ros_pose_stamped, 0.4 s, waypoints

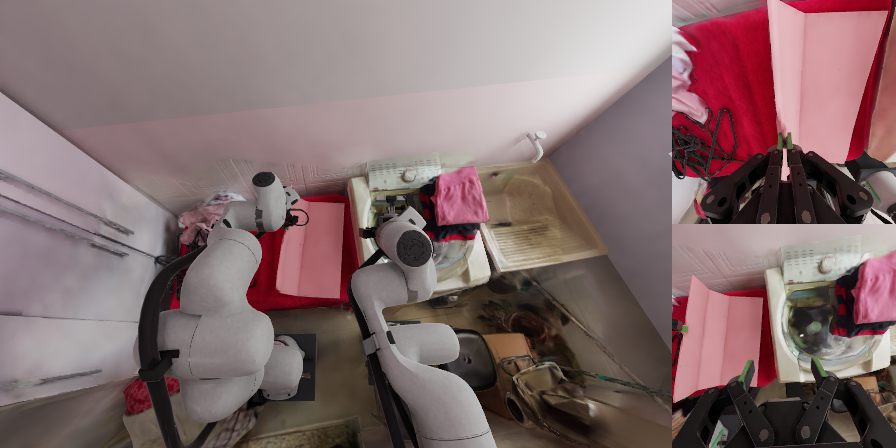R 353 -191 390, 49 -5 -87, -9 -100 1, 91. L 493 162 194, -2 1 -100, -16 -99 0, 9. Camera 61 -8 1119, 41 -5 -91, -11 -99 0
right_pose: {position: {x: 0.3531, y: -0.1908, z: 0.3905}, orientation: {x: 0.966, y: -0.044, z: 0.253, w: 0.015}}
right_gripper: {position: 0.0908}
left_pose: {position: {x: 0.4930, y: 0.1618, z: 0.1943}, orientation: {x: -0.997, y: 0.083, z: 0.008, w: 0.002}}
left_gripper: {position: 0.0088}

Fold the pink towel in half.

left_pose: {position: {x: 0.4922, y: 0.1548, z: 0.2131}, orientation: {x: -0.997, y: 0.076, z: 0.002, w: 0.004}}
left_gripper: {position: 0.0001}
